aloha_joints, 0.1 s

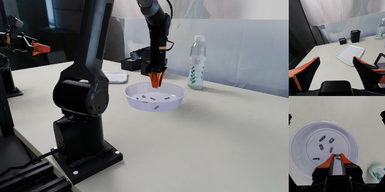R joints 23 118 -83 2 60 -92, 381 -177 58, 1 2 -100, 96 29 2, 21. L joints -2 0 -1 3 16 6, 170 294 177, 98 3 -21, -1 -98 -17, 100. Camera -194 -637 289, 69 63 -36, 67 -74 0
[-0.029, 0.005, -0.013, 0.050, 0.275, 0.104, 1.00, 0.400, 2.051, -1.450, 0.042, 1.050, -1.604, 0.21]

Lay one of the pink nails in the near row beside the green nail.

[-0.029, 0.005, -0.013, 0.050, 0.275, 0.104, 1.00, 0.552, 1.877, -1.260, 0.106, 1.016, -1.362, 0.18]
